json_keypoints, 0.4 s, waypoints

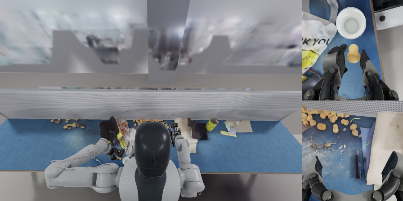R 453 -231 205, 81 14 -57, 16 -99 -2, 121. L 205 298 132, -13 -43 -89, -96 26 2, 24. Camera -107 -5 1295, 67 0 -75, 1 -100 0
{"right": {"points": [356.3, -247.8, 274.2, 441.9, -161.1, 207.1, 464.3, -299.9, 203.8]}, "left": {"points": [220.7, 349.5, 239.4, 183.6, 303.8, 132.6, 225.9, 292.2, 131.8]}}

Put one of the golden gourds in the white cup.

{"left": {"points": [215.7, 308.5, 233.3, 181.4, 263.5, 126.2, 213.0, 252.2, 126.0]}}
